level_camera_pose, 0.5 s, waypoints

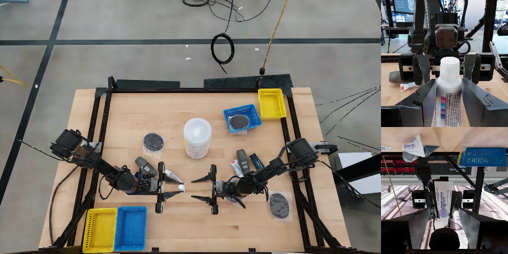R 11 894 138, -100 0 0, 0 0 -100, 48. L -39 863 139, 100 0 -1, -1 0 -100, 23. Camera 1011, 0 91 41, 100 0 0
R503723285400500500500500400048 L490716285600500499499500400023

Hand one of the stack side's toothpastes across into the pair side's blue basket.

R495724284400499500500500400047 L490716285600500499499500400000
